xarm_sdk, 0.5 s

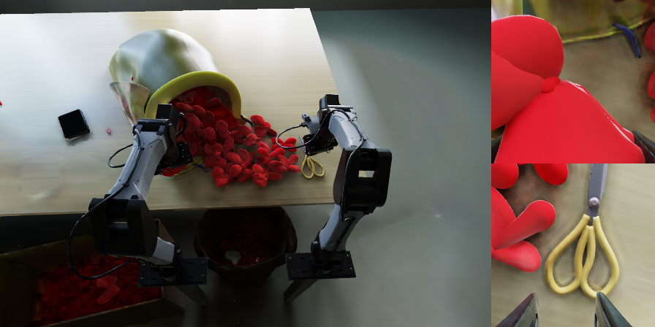R 369 -252 118, 22 7 -97, 30 -95 0, 38. L 289 224 175, 23 9 -97, 35 -94 0, 75. Camera -189 17 898, 55 -3 -83, -4 -100 0
right.set_servo_cartesian([369.4, -251.7, 117.8, 180.0, -13.5, 17.3])
right.set_gripper_position(327)
left.set_servo_cartesian([289.1, 223.7, 175.0, -179.8, -14.4, 20.2])
left.set_gripper_position(650)

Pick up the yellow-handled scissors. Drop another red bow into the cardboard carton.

right.set_servo_cartesian([347.7, -271.6, 33.0, 180.8, -11.4, 8.6])
right.set_gripper_position(335)
left.set_servo_cartesian([289.2, 223.7, 175.0, -179.8, -14.3, 20.2])
left.set_gripper_position(624)
